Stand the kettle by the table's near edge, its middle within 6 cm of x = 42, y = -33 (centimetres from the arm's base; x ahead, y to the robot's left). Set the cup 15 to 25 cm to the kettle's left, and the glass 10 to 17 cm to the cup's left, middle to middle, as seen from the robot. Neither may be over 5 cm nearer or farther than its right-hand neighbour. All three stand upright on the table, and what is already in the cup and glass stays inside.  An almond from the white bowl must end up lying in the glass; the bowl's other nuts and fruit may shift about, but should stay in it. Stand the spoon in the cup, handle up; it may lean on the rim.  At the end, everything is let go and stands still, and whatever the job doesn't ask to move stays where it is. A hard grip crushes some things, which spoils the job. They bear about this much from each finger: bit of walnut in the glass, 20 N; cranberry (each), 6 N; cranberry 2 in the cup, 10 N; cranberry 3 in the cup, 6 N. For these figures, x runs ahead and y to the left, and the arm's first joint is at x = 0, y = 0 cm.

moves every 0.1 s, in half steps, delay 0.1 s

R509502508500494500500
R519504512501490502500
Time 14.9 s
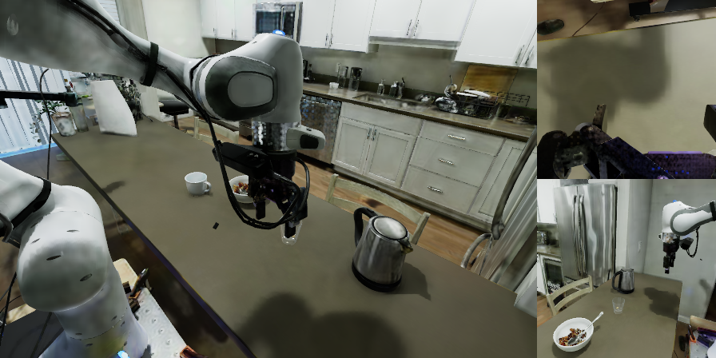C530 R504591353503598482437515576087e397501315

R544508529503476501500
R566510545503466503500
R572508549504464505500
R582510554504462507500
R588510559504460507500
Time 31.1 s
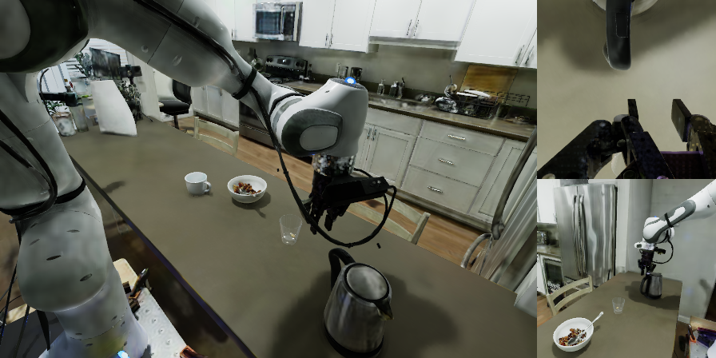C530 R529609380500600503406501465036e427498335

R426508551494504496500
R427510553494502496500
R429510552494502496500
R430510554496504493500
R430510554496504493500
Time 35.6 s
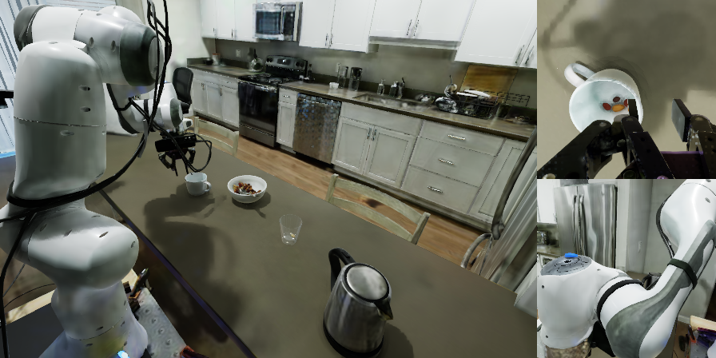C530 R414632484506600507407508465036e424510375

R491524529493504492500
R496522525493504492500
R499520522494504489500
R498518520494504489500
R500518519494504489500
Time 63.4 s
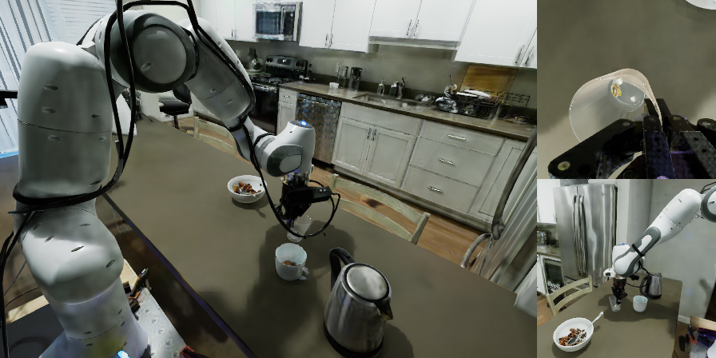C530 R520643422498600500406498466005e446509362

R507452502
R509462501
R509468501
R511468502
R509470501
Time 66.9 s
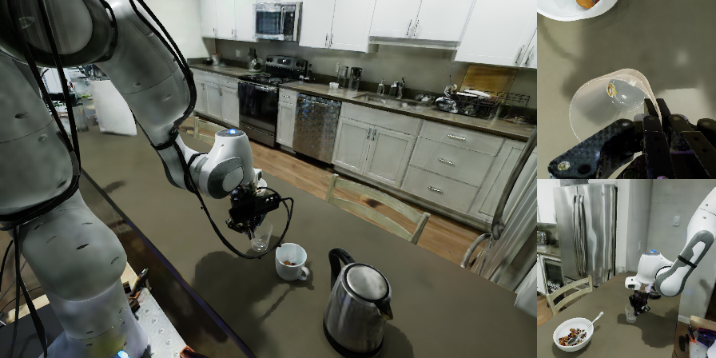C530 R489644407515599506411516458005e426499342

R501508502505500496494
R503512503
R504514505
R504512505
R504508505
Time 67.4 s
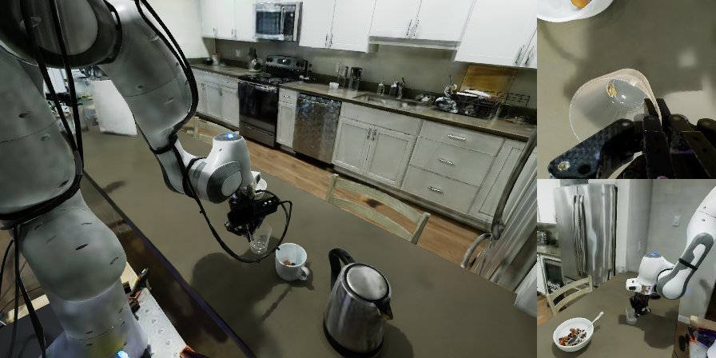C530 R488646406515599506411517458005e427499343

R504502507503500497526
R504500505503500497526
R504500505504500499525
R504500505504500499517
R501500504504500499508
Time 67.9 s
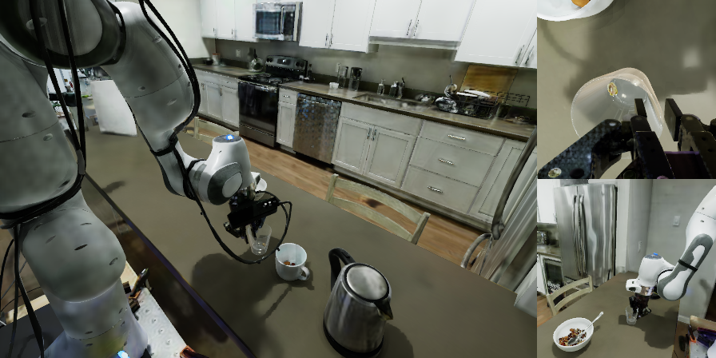C530 R489646407516598507411518458031e428499344

hold
hold
hold
hold
hold
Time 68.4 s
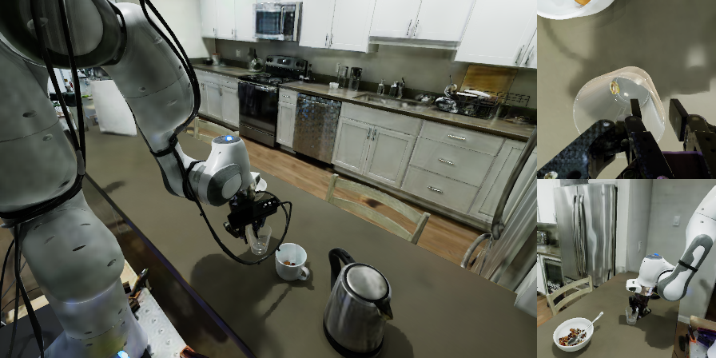C530 R489646407517598508411519458031e428499344

hold
hold
hold
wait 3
R495466498
R487430494
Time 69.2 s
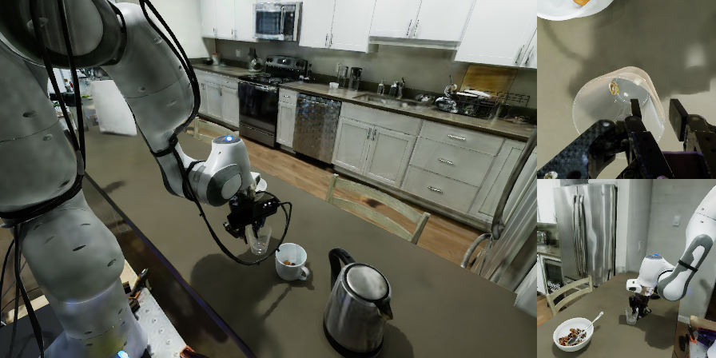C530 R489646407517598509411519459031e426499342

R485404518499498504500
R481384538500496506500
R485402567501496510522
R491430584503494514522
R497458590499494515520
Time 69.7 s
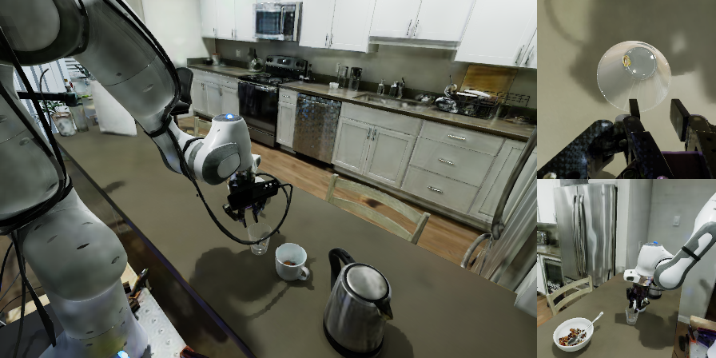C530 R487630417513598512411517458046e421498338

R503476594498494518511
R510486598498494518500
R513492599498496518500
R515494600498496518500
R516494602498494518500
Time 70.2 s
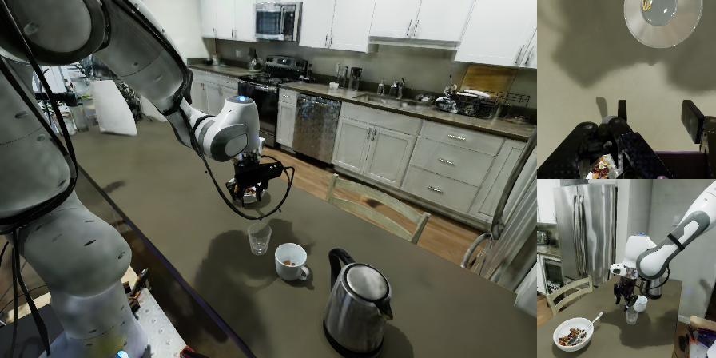C530 R487626432505599515411511456053e424499343

R515494599497494516500
R513496576496496512500
R509504564496496512500
R506510555496496512500
R504512549496496512500
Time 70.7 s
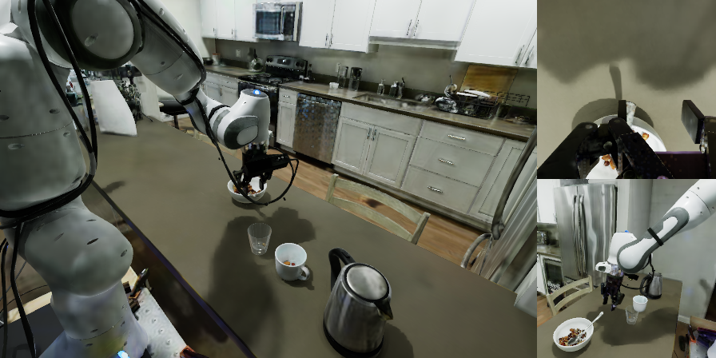C530 R489625447498599517411506455053e430501353

R505512545497496510500
R505512539496496508500
R503510533496498508500
R501508527496498508500
R502506525496498508500
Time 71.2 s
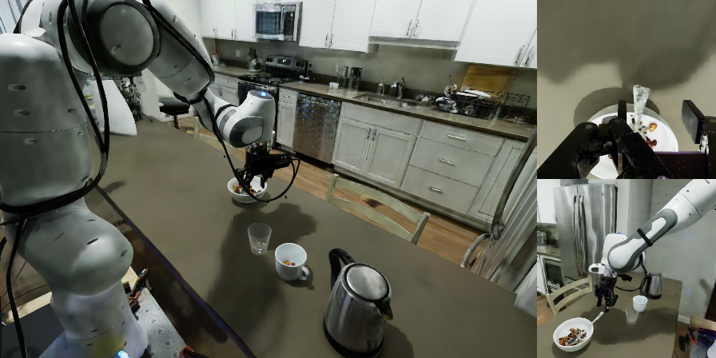C530 R490627452495598518411504454053e433503358

R501506523496496506500
R501504523496496506500
R501504516496498506500
R499502511496498506500
R500502506496498506500
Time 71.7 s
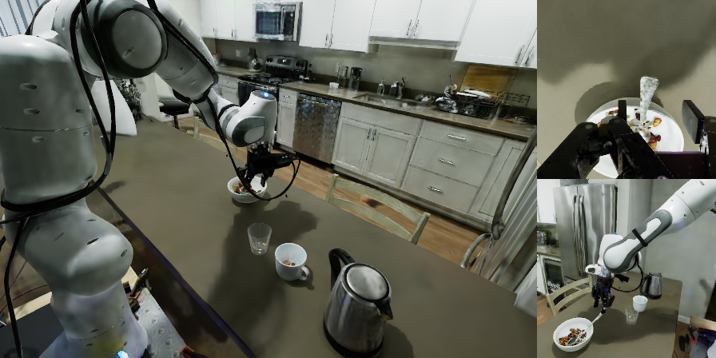C530 R490628455494598518412503453053e434505360

R499500504495498504500
R499500503495498504500
R501500502495498504500
hold
hold
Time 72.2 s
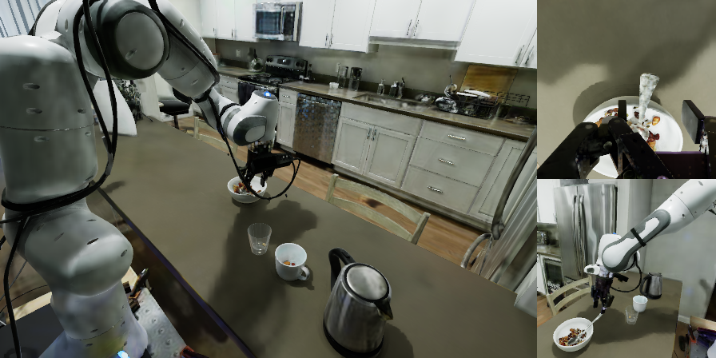C530 R490628456492598517412501453053e434505361

R504502499
R503502497
R503500497
hold
hold
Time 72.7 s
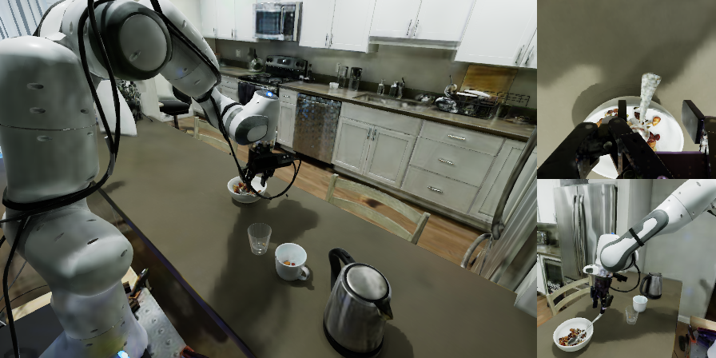C530 R490628456491598516412500453053e435506362

hold
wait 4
R501502496
R501502496
R503516490499500498490
R506530485499502498490
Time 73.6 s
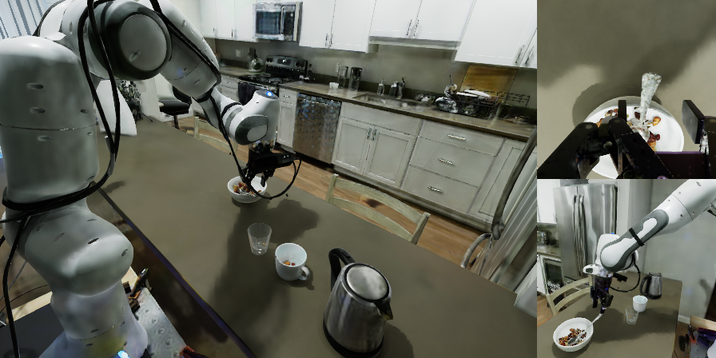C530 R490628456491598516412500452051e435506362

R509542482499502498493
R511550482
R509546490
R507538496
R504526501
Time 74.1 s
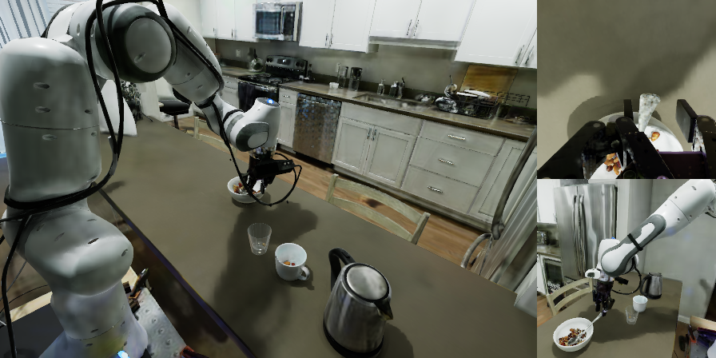C530 R491635453491599513412498452044e436507364

R505516502
R503510503506502498482
R503506503506502498482
R503506503506502498484
R503506503506502498494
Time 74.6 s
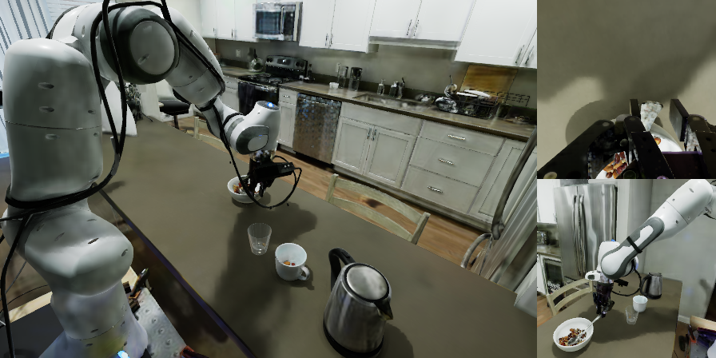C530 R491636453492599514412499452025e437507365

R501506502
R499504503
R497502503
hold
hold
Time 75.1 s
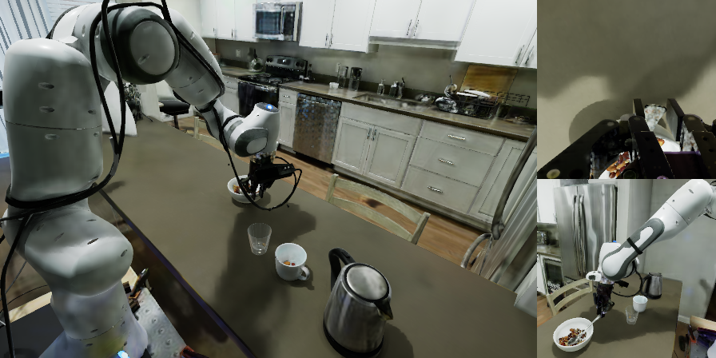C530 R492637453492599515412501453026e437507365

hold
hold
R500500500500500500474
R500500500500500500474
R500500500500500500476
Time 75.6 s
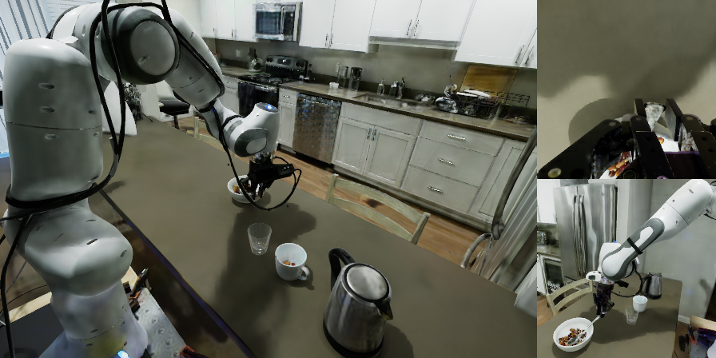C530 R491637454492598516412500453019e437507365

R500500500500500500481
R500500500500500500481
R500500500500500500481
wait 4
R500492500496500499490
R502486499493500498490
R499456503480500490490
R498428505464500483490
R488402515452502476490
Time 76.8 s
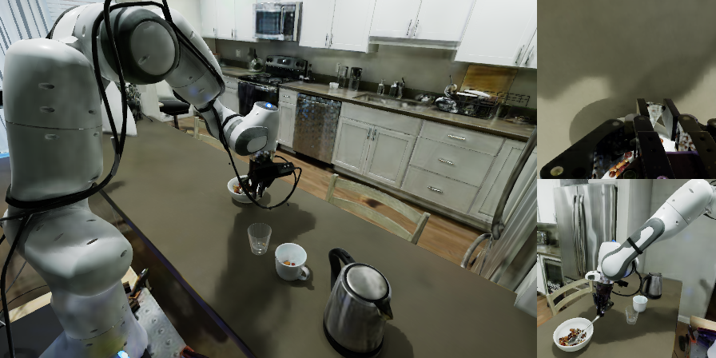C530 R491634454495599510412500452019e436507365

R486388522449504473490
R488384527447506469490
R495386529444506466490
R505392532443506464490
R509400539443508464490
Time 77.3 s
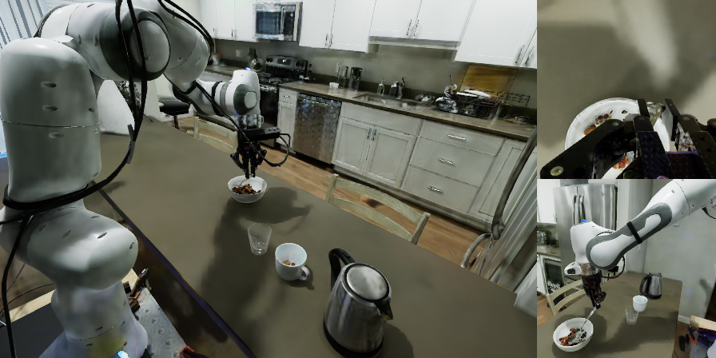C530 R484614459509598480414498450019e432508369

R519434531458508470490
R527464523473510477490
R533484510483510482490
R534488499488508485490
R530484494491508486490
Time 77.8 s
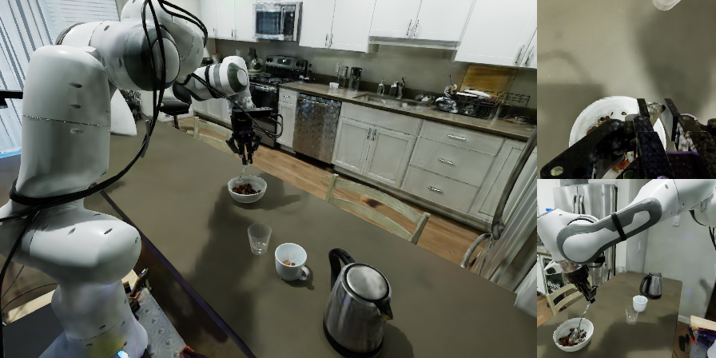C530 R483608464516593467413497450019e431513378

R525480492491508486490
R517482494494506489490
R510490499496504493490
R504498499
hold
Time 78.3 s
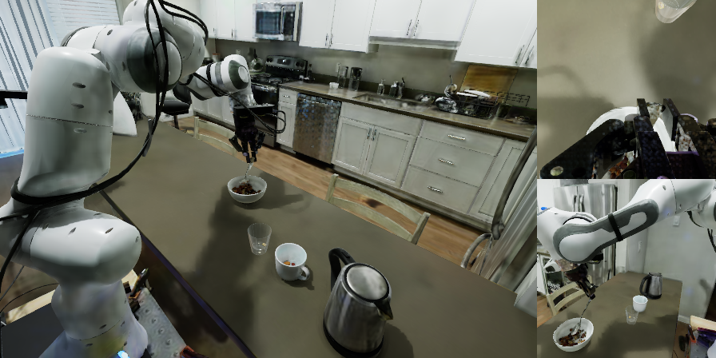C530 R486605463520591463412500453019e432515379

hold
hold
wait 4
R497488499501502502490
R499478498501506502490
R505458466501522502490
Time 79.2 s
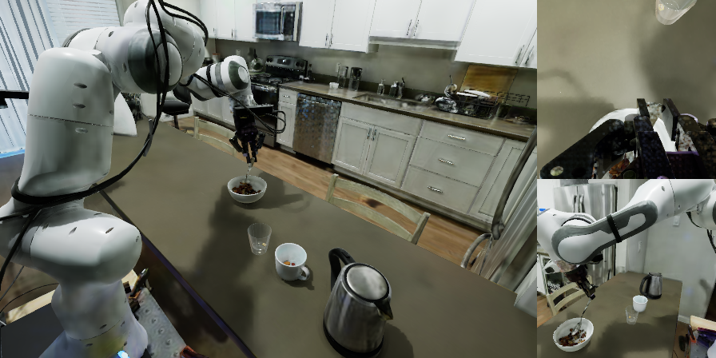C530 R487605463520590462411500454019e432515379

R510442435503538501490
R512452411503542503490
R508466400506540504490
R502484394506536506490
R496496389504536507490
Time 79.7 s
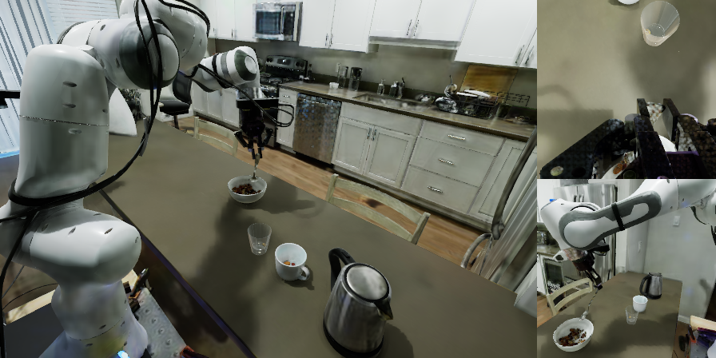C530 R493597451514589458404503474019e432511374

R491502389504534507490
R490502391506534506490
R490502391506534506490
R491500393508534506490
R491500395508534506490
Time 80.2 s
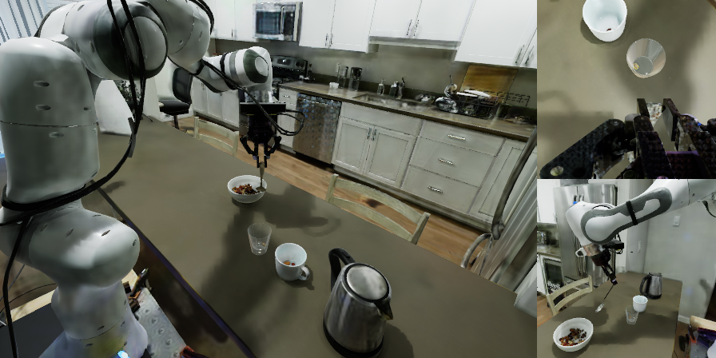C530 R497596430504589454400503496019e432505363

R490500398510534505490
R490502398510534505490
R491502400510534505490
R492504401510534505490
R492504403511534502490
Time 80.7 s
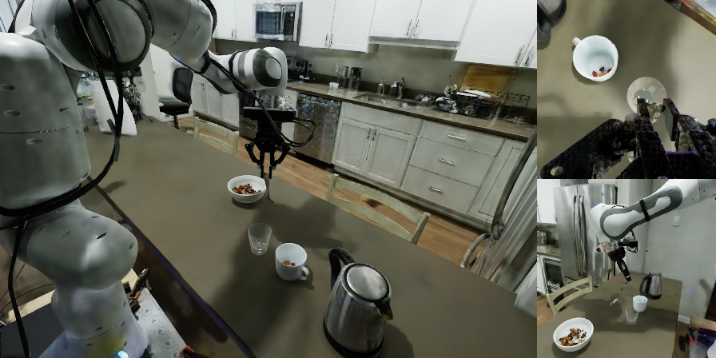C530 R500595411494589454401502516019e431502353

R491504406511534502490
R492504408511534502490
R492504410511534502490
R493504412511536502490
R495506411511534501490
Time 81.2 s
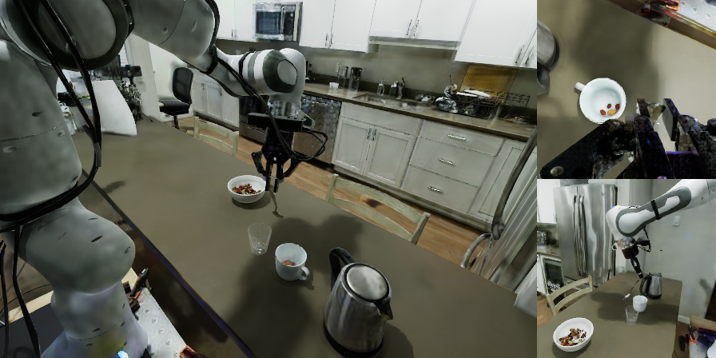C530 R504594392485589456407502536019e429499344

R494508413511534501490
R492508420511530501490
R487508445511522501490
R488514458510520499490
R488516466510518499490
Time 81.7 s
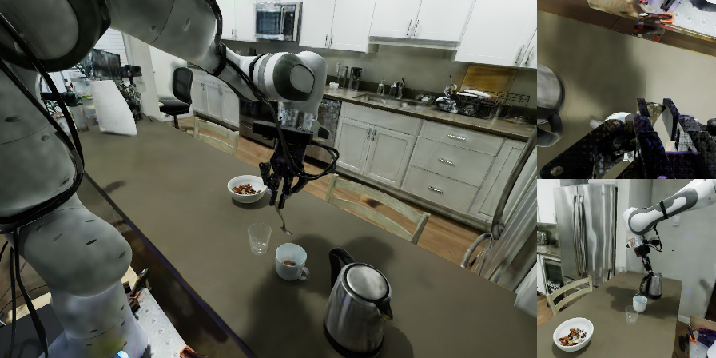C530 R505594378479589460413501549019e428498338

R491520469510516499490
R493520473509514497490
R495518479509512497490
R492516484509512497490
R494514487509510497490
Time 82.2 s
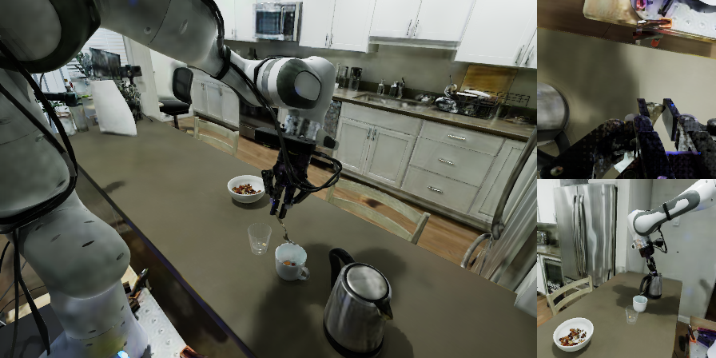C530 R506596372475589461417501556019e428498336

R494514489509510497490
R494514489509508497490
R492514490509508497490
R492512496509506497490
R492510501509506497490
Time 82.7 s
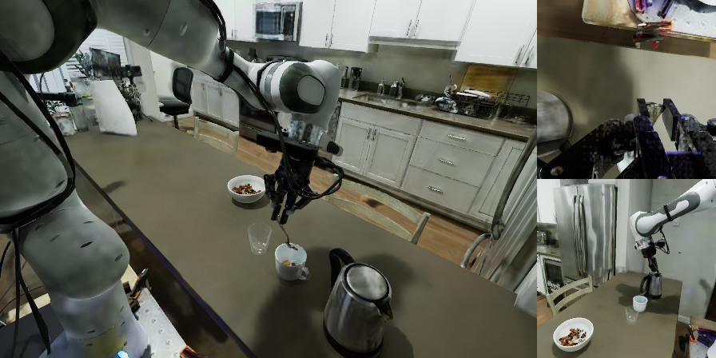C530 R506597369474589462419501559019e428498335

R491508505509504497490
R491508505509504497490
R490508508509502497490
R490508508509502497490
R489506506509502497490
R491502505508502497490
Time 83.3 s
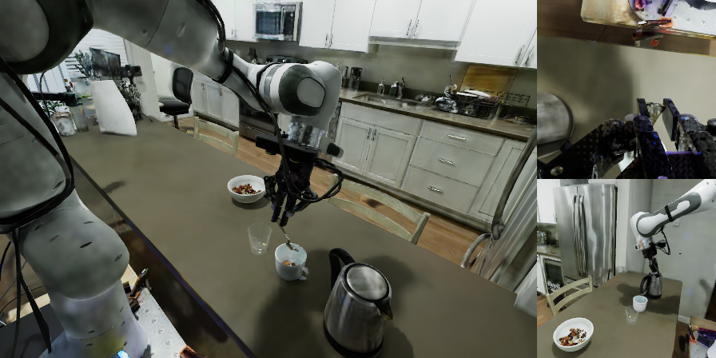C530 R506598369475590465420501560019e427498333

R493500504
R495500504
R499500504
hold
hold
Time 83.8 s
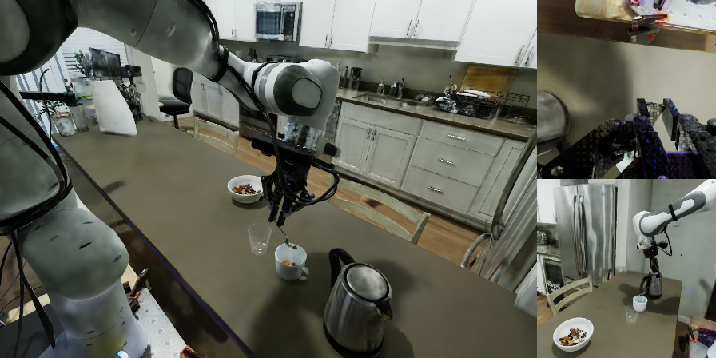C530 R505598369475591467420500560019e425498331

hold
R504502499
R504502499
hold
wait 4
R503498501
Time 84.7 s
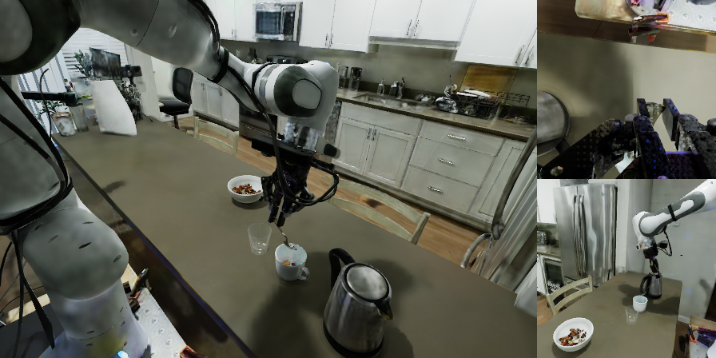C530 R505598369475591467420500560019e426498332

R503496501
R503496501
R503496501
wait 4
R499510503
R498520505
R499548509
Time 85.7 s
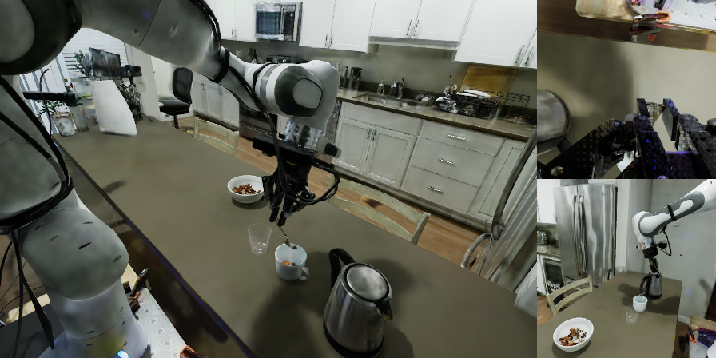C530 R505599369475591466420500560019e426498333

R498570513
R495566510
R494568506
R492560503
R492556503
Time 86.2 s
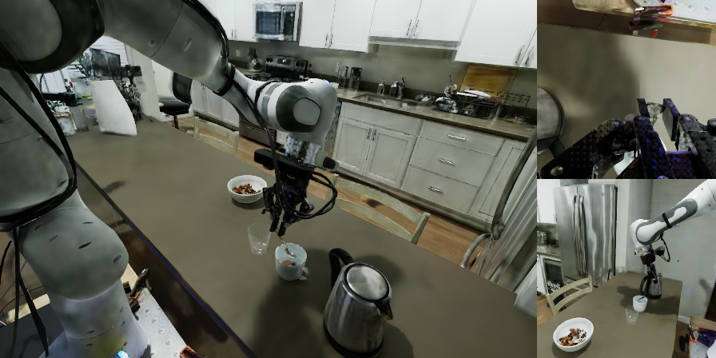C530 R506610371475590465420500559019e430499337

R492546501
R493540498
R493534498
R493530498
R493528498
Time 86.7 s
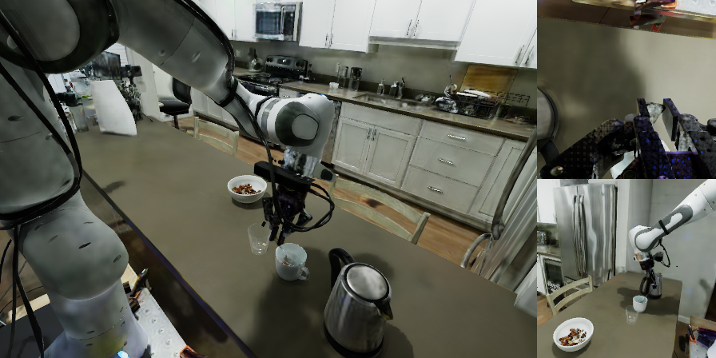C530 R506616371475590465419501559019e431499340

R493524498
R493522498
R493522498
R493520498
R492516496
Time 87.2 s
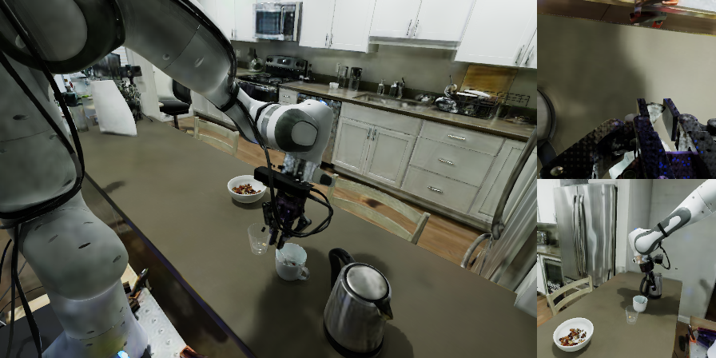C530 R506619372475590465419501559019e432499341

R492512496502502499525
R493508498502502499525
R493506498504502499525
R493506498504502499517
R492506496502502499509
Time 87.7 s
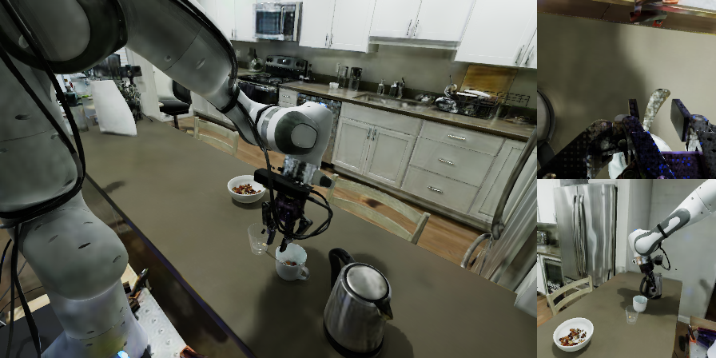C530 R506620372475590465420500560043e433500341

R492504496
R495500498
R497496499
R498496501
R498496501
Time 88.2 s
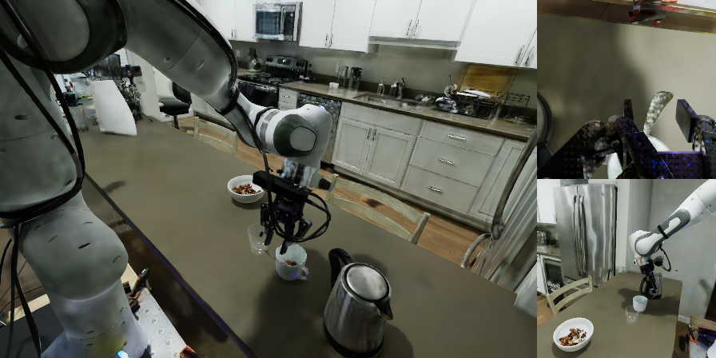C530 R505621371475590466420500560044e433499341

hold
hold
hold
hold
hold
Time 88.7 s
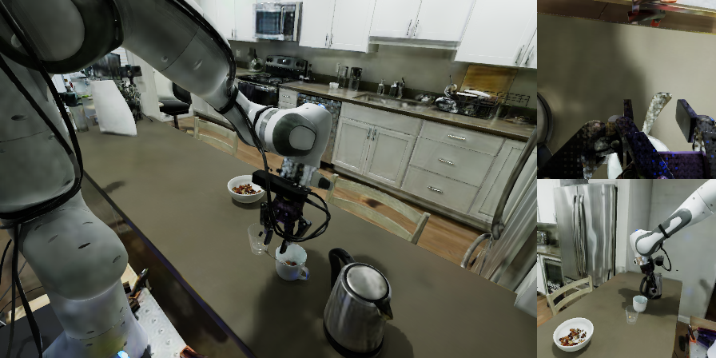C530 R505620371475591466420500560044e432499340

hold
R504482507
R511466513
R511444545501494502500
R508424573501490504500
R493444589500482506500
R480470596499478509500
R472498592497474510500
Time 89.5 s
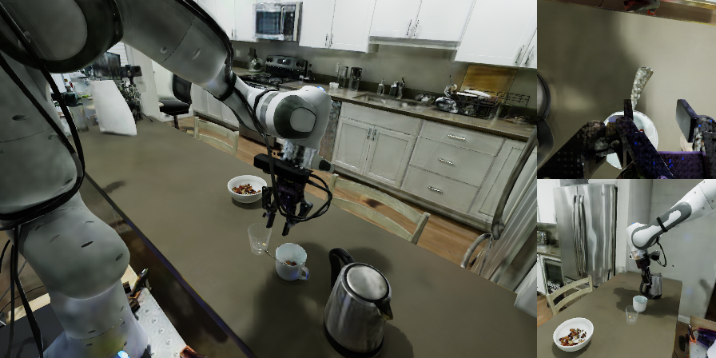C530 R505612383478592469417499556044e431499342

R471514588496474512500
R476522589494472513500
R480524589496472512500
R481526591496472512473
R481526591498472511473
